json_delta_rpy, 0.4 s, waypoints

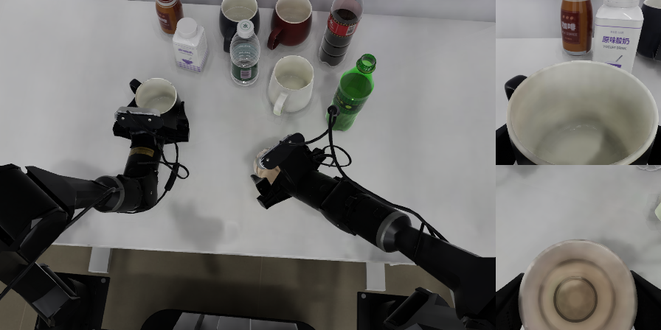R 257 -58 75, 48 48 -73, 71 -71 0, 70. L 379 176 55, 94 -1 -33, -2 -100 -1, 89. Camera -19 -18 872, 33 1 -94, 6 -100 2

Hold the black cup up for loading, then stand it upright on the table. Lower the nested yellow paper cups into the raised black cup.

{"right": {"position": {"x": -0.9, "y": 0.5, "z": 57.1}, "rotation": {"roll": 0.0, "pitch": 0.3, "yaw": -0.6}, "grip": 0.59}, "left": {"position": {"x": -0.5, "y": 0.4, "z": 14.7}, "rotation": {"roll": -0.1, "pitch": 0.6, "yaw": -0.1}, "grip": 0.78}}
